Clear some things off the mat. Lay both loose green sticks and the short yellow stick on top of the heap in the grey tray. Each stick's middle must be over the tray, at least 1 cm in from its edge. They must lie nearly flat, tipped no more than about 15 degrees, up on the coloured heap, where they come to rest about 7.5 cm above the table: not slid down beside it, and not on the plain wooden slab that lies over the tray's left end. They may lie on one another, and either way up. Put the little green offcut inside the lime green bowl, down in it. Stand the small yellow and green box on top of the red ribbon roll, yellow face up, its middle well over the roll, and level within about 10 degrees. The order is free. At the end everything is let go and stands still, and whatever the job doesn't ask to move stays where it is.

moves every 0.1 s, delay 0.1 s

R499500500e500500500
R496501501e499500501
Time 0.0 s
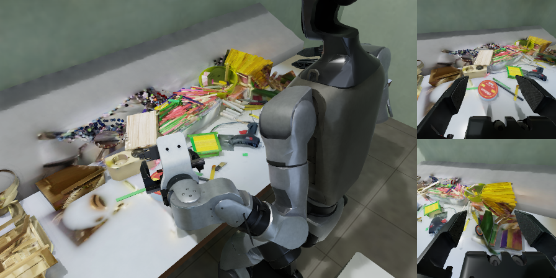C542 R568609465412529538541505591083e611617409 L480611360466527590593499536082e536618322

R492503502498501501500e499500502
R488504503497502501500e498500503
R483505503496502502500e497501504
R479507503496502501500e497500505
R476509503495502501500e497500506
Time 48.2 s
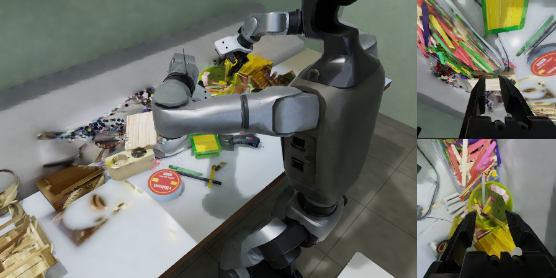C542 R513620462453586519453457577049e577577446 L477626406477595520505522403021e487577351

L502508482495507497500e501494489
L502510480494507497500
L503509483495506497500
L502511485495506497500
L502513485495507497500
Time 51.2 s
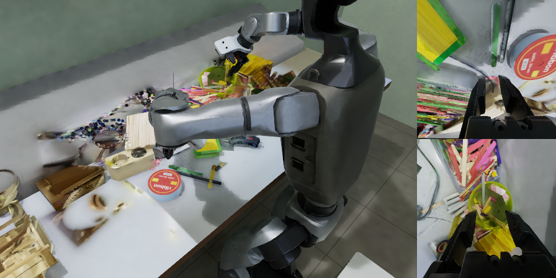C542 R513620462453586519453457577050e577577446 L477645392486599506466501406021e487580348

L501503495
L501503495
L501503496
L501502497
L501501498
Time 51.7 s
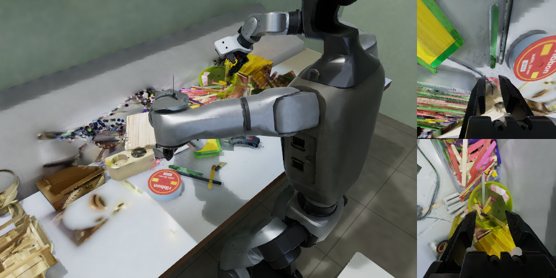C542 R513620462453586519453457577050e577577446 L477646391487599504466500406021e487580348

L501501498
hold
hold
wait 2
L499506501
L498512501
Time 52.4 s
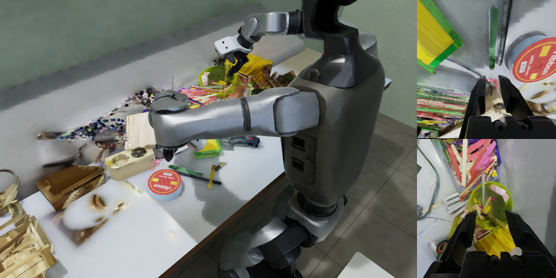C542 R513620462453586519453457577050e577577446 L477646390488599504466500406021e487581348

L497513502
L497511502
L498510502
L499511501
L499512501
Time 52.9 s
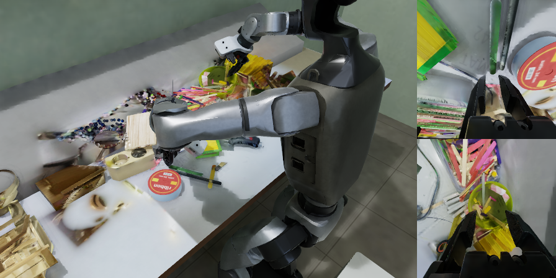C542 R513620462453586519453457577050e577577446 L477651390489599504467500406021e487583349

L499508501
L498503502
L501501501
L504501500
L505502499
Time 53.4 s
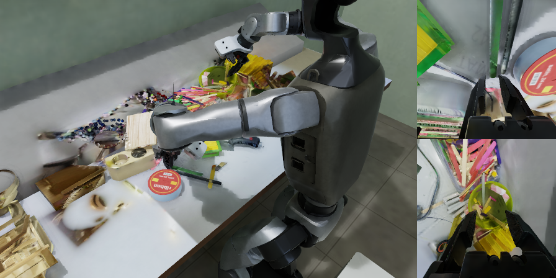C542 R513620462453586519453457577050e577577446 L477654390489599504467500406021e487584350

L504503497
L503503497
L502503497
L502503497
L502503498
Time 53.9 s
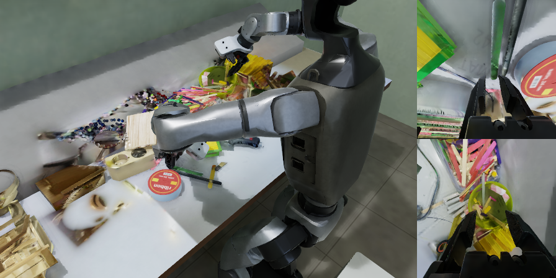C542 R513620462453586519453457577050e577577446 L477654390487599505467501405021e487584349

L502503497499501500478
L502503497499501500478
L503503500501501499490
L503503500500501499490
L503503500500501499490
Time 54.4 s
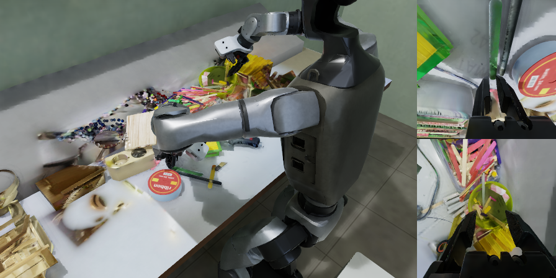C542 R513620462453586519453457577050e577577446 L477654390487599504467500405010e487584349

L502494502
L501485503
L501477503
L500473504
L501481504
L501490504
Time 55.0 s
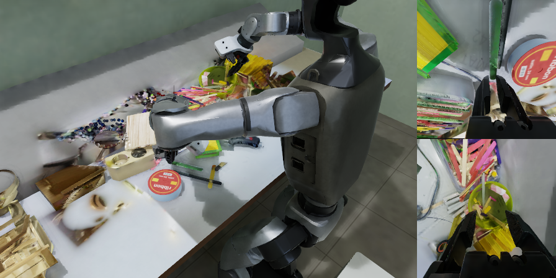C542 R513620462453586519453457577050e577577446 L477648389488599503467499406010e487581348

L500495505
L499495505
L499496505
L499496505
L499497503
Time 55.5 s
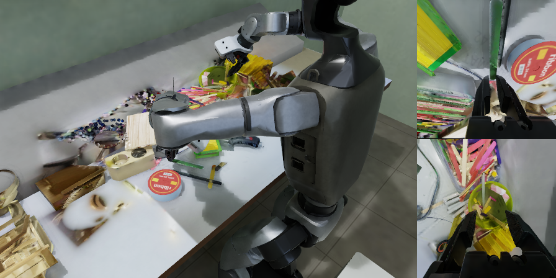C542 R513620462453586519453457577050e577577446 L478646390488599504467499406010e487580347

L500498502
hold
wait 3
L499487502501497501490
L499475505502494501490
L499458512504489501490
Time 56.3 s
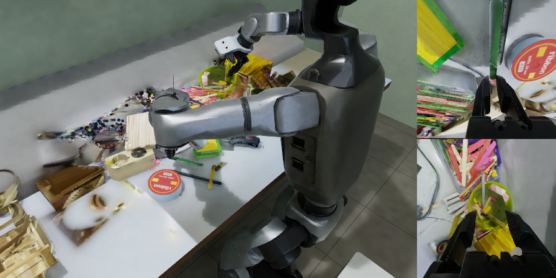C542 R513620462453586519453457577050e577577446 L477642391486599505469500405010e487579347

L500449519505485500490
L500462519504487500490
L501480517503490500490
L500493515501493500490
L498493516502493500490
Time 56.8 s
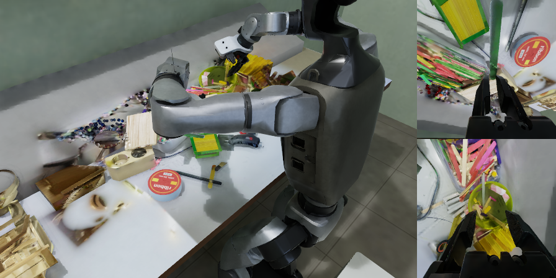C542 R513620462453586519453457577050e577577446 L477628398484598508483505402010e487575349

L497492516502493500490
L497492516502493501490
L497492517502493501490
L497494513502494501490
L497497514502495500490
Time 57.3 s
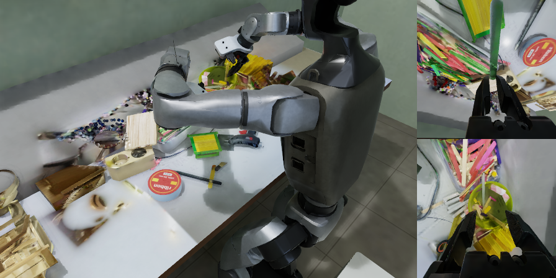C542 R513620462453586519453457577050e577577446 L477625405483598508492507401010e487575355

L497500515502495501490e502495514
L498502518502495501490e502495517
L496504516501494501490
L497507515501494500490
L496504516502495501490
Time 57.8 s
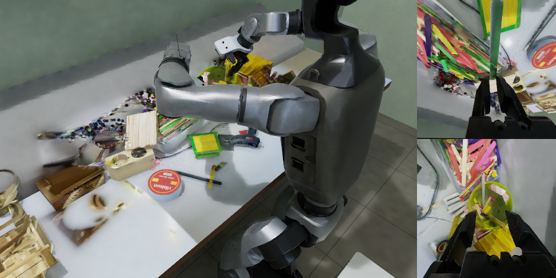C542 R513620462453586519453457577050e577577446 L476626411482598509498509400010e488574361

L495503517502495501490
L495502516501495501490
L495502516501495502490
L495502515502495502490
L495502514502496502490
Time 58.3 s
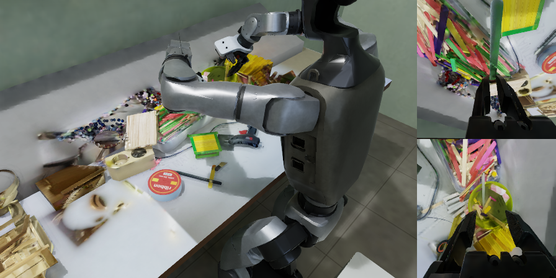C542 R513620462453586519453457577050e577577446 L476627418482598510504510401010e489575368

L495502514502496502490e506497514
L495502512501496502490e506496514
L496503511500497501490
L496503509500497501490
L496501509
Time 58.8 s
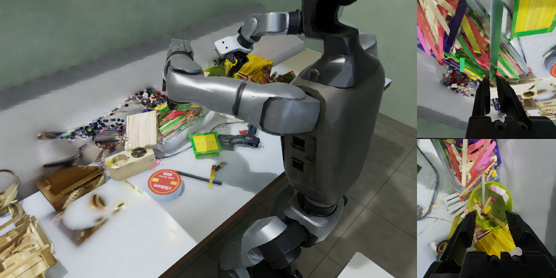C542 R513620462453586519453457577050e577577446 L476629423481598510508512401010e491575373

L496501508501498502490
L496500508501498502490
L496500507501498502490
L496500506
L496501505501499501490
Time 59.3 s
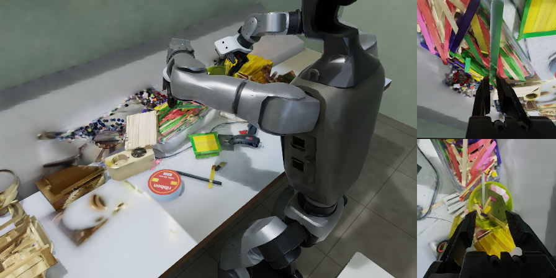C542 R513620462453586519453457577050e577577446 L475629426480597510511513401010e493576377

L497502505
L498503504500499501490
L498505504
L498506504500498501490
L497505503
